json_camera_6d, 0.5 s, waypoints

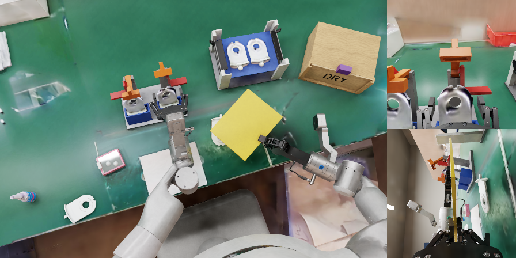R 194 30 974, -90 -42 10, 0 24 97, 4. L -73 -96 994, -23 -91 33, 97 -23 5, 70. Camera 1036, 0 -23 -97
{"right": {"position": [0.194, 0.030, 0.974], "rotation": [0.433, -0.876, 0.213, 0.001, 0.237, 0.972], "gripper": 0.004}, "left": {"position": [-0.073, -0.096, 0.994], "rotation": [-0.029, -0.336, -0.941, 0.973, -0.225, 0.051], "gripper": 0.070}}

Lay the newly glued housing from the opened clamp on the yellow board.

{"right": {"position": [0.194, 0.029, 0.974], "rotation": [0.433, -0.876, 0.212, 0.001, 0.236, 0.972], "gripper": 0.000}, "left": {"position": [-0.072, -0.092, 1.008], "rotation": [-0.027, -0.329, -0.944, 0.973, -0.225, 0.051], "gripper": 0.071}}
